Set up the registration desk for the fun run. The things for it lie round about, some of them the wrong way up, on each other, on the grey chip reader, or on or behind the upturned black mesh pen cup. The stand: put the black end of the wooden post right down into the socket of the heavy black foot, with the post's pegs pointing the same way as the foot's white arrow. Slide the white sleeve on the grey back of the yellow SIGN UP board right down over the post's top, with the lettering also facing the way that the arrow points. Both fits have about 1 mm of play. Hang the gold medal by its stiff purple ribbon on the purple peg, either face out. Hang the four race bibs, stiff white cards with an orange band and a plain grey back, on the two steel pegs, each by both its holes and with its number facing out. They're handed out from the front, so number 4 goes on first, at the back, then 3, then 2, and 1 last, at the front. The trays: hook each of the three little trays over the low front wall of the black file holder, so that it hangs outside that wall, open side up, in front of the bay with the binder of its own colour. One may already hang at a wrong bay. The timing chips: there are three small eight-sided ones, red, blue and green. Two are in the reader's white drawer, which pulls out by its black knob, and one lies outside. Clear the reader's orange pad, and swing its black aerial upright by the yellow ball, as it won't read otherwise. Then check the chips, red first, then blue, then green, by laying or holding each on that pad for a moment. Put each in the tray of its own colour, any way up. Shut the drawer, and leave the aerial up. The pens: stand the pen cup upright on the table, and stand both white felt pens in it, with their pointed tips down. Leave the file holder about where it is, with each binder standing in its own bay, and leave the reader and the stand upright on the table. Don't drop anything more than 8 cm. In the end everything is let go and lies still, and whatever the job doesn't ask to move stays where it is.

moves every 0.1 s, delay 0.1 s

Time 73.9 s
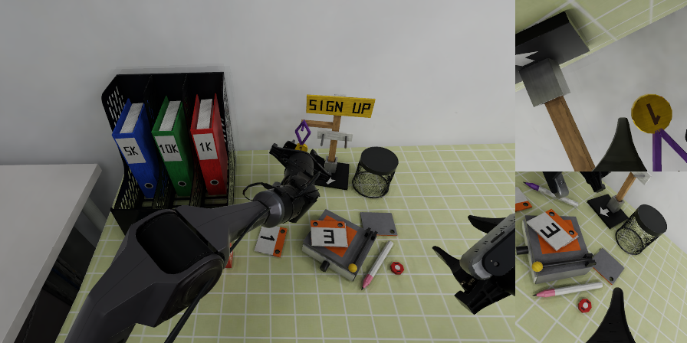C548 R567598302483556581577457547061 L521624379517534592413461531045

hold
hold
hold
hold
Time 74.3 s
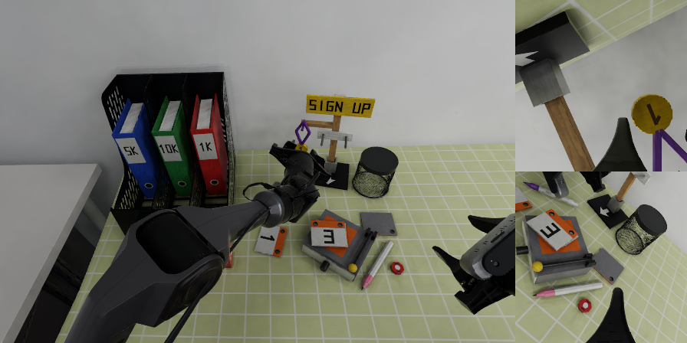C548 R567598302483556581577457547061 L521624379517534592413461531045

hold
R499502506495502503526 L499496487
R497503513491505506526 L498492475
R495508526483510510513 L490479470501503502500
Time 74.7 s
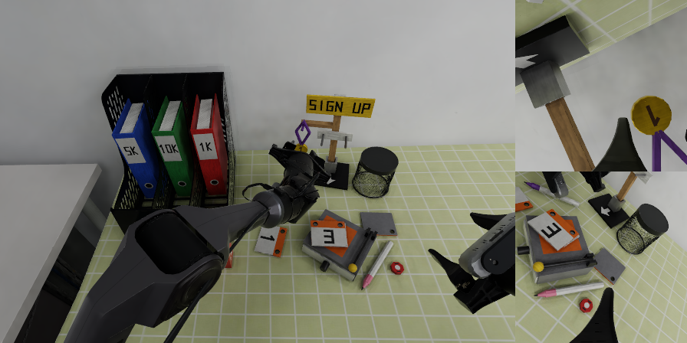C548 R567599302482558580578459547080 L520625378517535592414460531045

R494513536478516513500 L484464470504505504500
R494523544474520513500 L472446478507510510500
R493531549472523513500 L464434484509514515500
R493543550471526510500 L454431485510517521500
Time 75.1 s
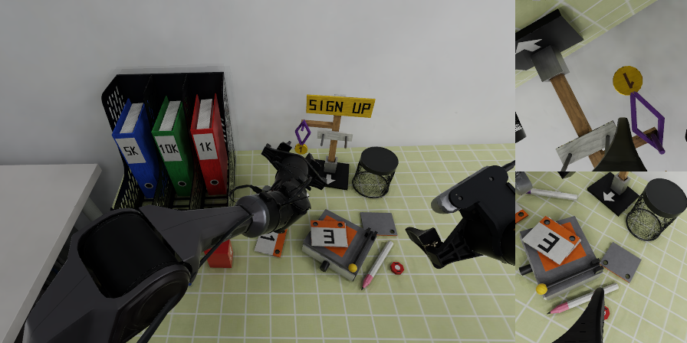C548 R565604314486574566590482540087 L515613368522534591419454537045

R493551550472528508500 L449432482511518525500
R495556544475528505500 L446441473511518528500
R496557539478527503500 L444449466511518530500
R498548528483522501500 L443461457510517533500
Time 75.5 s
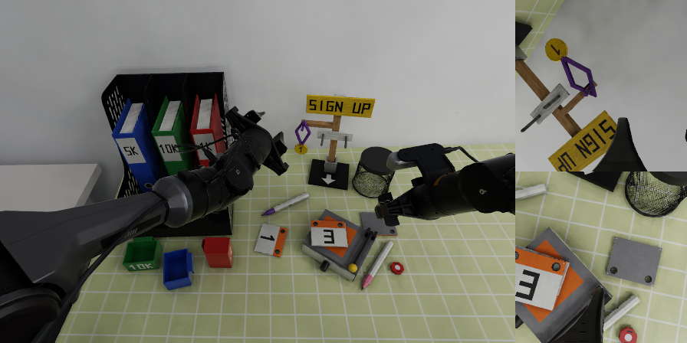C548 R562622330494591542599500514087 L499590363533530590441432544045

R499538520488517499500 L442470451510516535500
R500526512492511498500 L442483445509515537500
R500518508495507498500 L442492441508514537500
R501509504497504499500 L444504438506513538500
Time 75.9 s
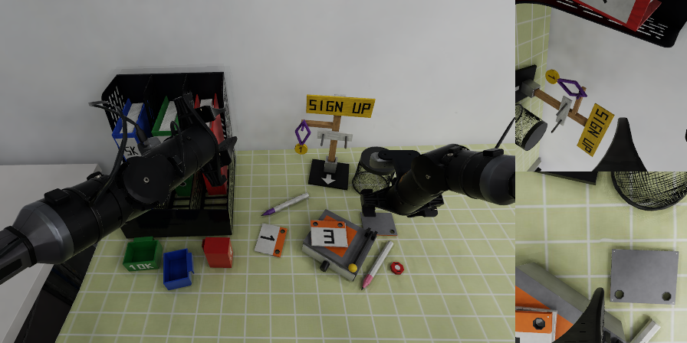C548 R562635337501596529600501494087 L477579344538534586483411542045

R501504502 L445512436506512539500
R501501502 L447523435504510539500
L449530436503509539500
L452536440501508537500
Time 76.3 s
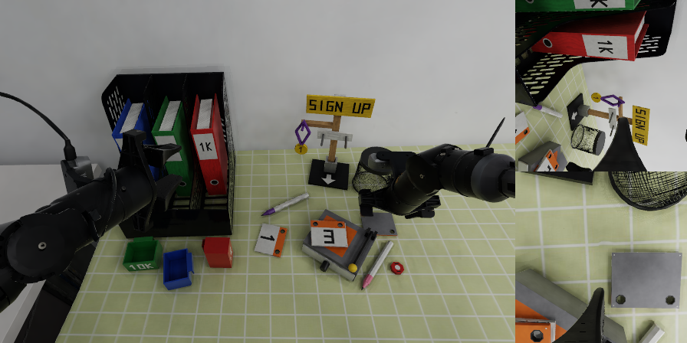C548 R562636337502596528600501493087 L462582326534542584521409537045

L455540444499507536500
L465536456498505529500
L473531466498503523500
L482522478498502516500
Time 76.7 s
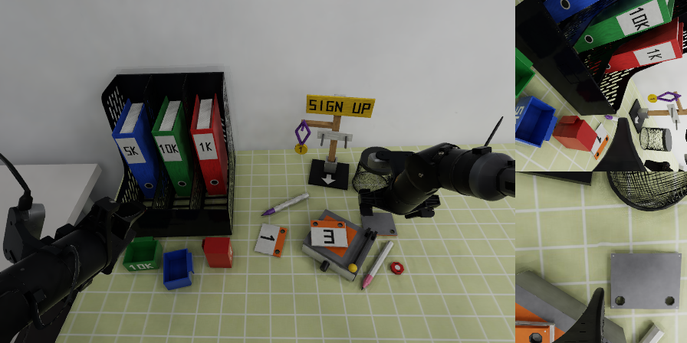C548 R562636337502596527600500492087 L448592309524552582554423534045

L486517485499501512500
L492509491500500507500
L495507495499500504500
L496504498
